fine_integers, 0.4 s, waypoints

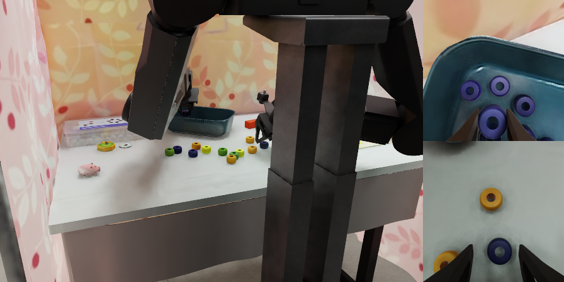R 297 -142 33, 58 10 -81, 15 -99 -1, 46. L 581 20 60, 48 -24 -84, -43 -90 1, 26. Camera -578 382 391, 87 -35 -34, -37 -93 1
29664,-14247,3349,-29236,-2220,-9535,4613,58096,1956,5962,28195,-6318,8234,2623

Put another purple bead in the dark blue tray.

29791,-14588,1373,-29400,-2161,-9495,3479,58423,1785,2390,28325,-6278,7972,1447
